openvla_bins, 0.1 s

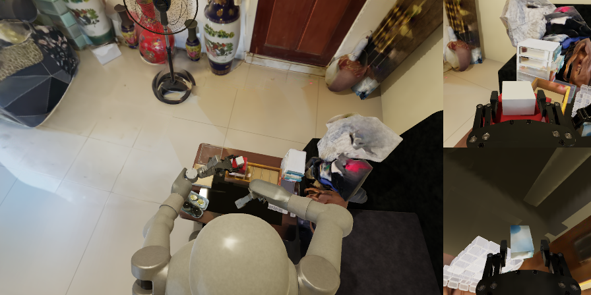R 225 281 1311, 19 32 93, -43 -82 37, 47. L 88 78 1227, 94 -27 18, 32 86 -39, 54. Camera 1350, 1 -42 -91

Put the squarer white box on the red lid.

128 128 130 128 128 128 169 128 128 128 128 128 128 213
